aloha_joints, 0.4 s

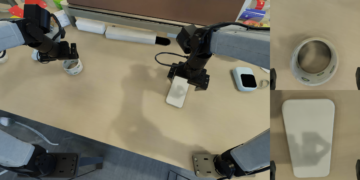R joints 19 104 73 -61 1 44, 300 -207 69, -2 -2 -100, -41 -91 3, 98. L joints -1 104 76 -38 -3 -5, 427 309 99, 40 4 -91, 8 -100 0, 98. Camera 31 -13 562, 44 2 -90, 0 -100 -2
[-0.018, 1.818, 1.332, -0.669, -0.045, -0.093, 1.00, 0.334, 1.807, 1.272, -1.062, 0.018, 0.762, 1.00]

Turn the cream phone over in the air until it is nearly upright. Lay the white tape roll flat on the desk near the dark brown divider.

[-0.018, 1.818, 1.332, -0.668, -0.046, -0.094, 1.00, 0.343, 1.815, 1.274, -1.056, 0.006, 0.764, 1.00]
